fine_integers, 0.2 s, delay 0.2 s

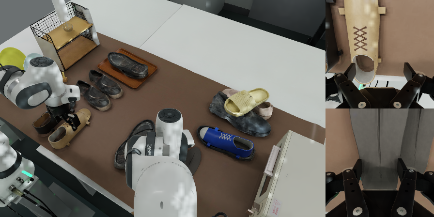R 332 -195 61, -3 -1 -100, 6 -100 1, 58. L 242 260 111, -10 1 -99, 6 -100 -2, 87. Camera -6 -375 965, 51 31 -80, 52 -85 1
33184,-19500,6117,31316,928,-423,5804,24236,26019,11136,-31240,-930,1604,8717

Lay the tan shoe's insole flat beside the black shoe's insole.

33668,-25593,5795,31390,1044,-22,1827,22589,19175,9730,-31451,-1147,117,8760
